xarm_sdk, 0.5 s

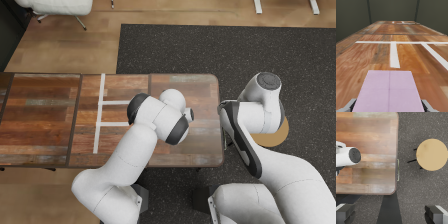R 325 -251 444, 0 -1 -100, 2 -100 1, 78. L 413 151 38, -2 85 -52, 100 1 -2, 49. Camera 0 50 1314, 36 -1 -93, 1 -100 1
right.set_servo_cartesian([324.6, -251.2, 444.2, 179.4, 0.1, 1.0])
right.set_gripper_position(848)
left.set_servo_cartesian([413.3, 151.4, 38.4, -177.8, -58.6, 88.7])
left.set_gripper_position(530)

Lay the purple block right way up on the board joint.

left.set_servo_cartesian([418.9, 143.5, 23.5, -179.3, -59.5, 89.6])
left.set_gripper_position(67)
